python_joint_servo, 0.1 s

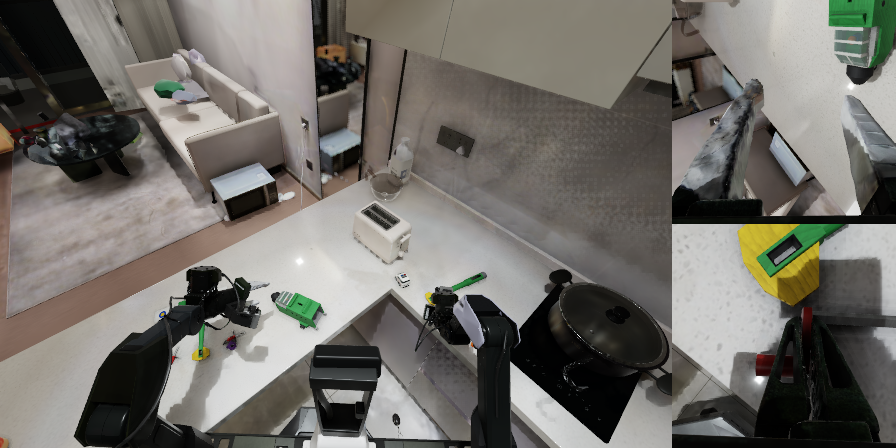R joints 3 128 -45 -43 -11 13, 451 -337 12, 66 -15 -74, -23 -97 -1, 5. L joints 0 85 -54 4 -32 111, 362 244 248, 61 -51 -61, -52 33 -79, 52. Camera -50 2 966, 70 3 -72, 4 -100 0
right.servo_j([0.060, 2.225, -0.784, -0.752, -0.190, 0.226])
right.gripper.move(0.005)
left.servo_j([-0.004, 1.490, -0.939, 0.075, -0.551, 1.946])
left.gripper.move(0.052)

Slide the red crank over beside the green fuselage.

right.servo_j([0.082, 2.177, -0.796, -0.687, -0.170, 0.198])
right.gripper.move(0.000)
left.gripper.move(0.053)
